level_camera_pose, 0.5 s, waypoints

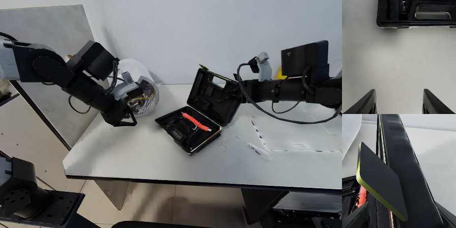R 211 260 417, -50 44 75, 87 23 44, 56. L -150 289 333, 39 87 29, 60 0 -80, 45. Camera 413, -4 64 77, 100 6 0
R553565354450544575587523544056 L463572333539587529560500420045

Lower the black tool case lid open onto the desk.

R557572358449546573582552524055 L462572333538588529560500420045
